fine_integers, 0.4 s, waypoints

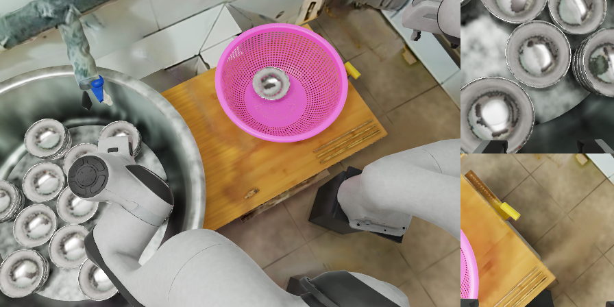R 39 -511 343, -1 -1 -100, -99 -13 1, 78. L 599 41 211, 11 -16 -98, 46 -87 19, 44. Camera 313 110 995, 11 -27 -96, -93 -37 0
3916,-51064,34277,23451,-20626,1,7800,59926,4130,21066,28688,7122,1057,4427

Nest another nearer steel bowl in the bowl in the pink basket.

3909,-51060,34277,23453,-20623,6,7800,67621,12181,11754,28944,5133,472,4425
